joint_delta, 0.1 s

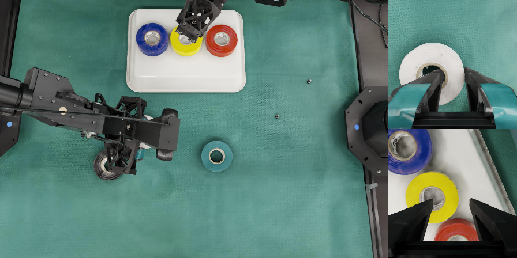R joints -26 23 0 0 48 -1, 228 -8 102, 15 28 -95, 90 -43 1, 39. L joints -6 10 34 0 32 0, -39 99 30, -2 -23 -97, -99 10 0, 25. Camera -131 3 678, 19 -3 -98, 1 -100 3

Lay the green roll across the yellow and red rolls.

R520456543499489501501 L503437505507551480482
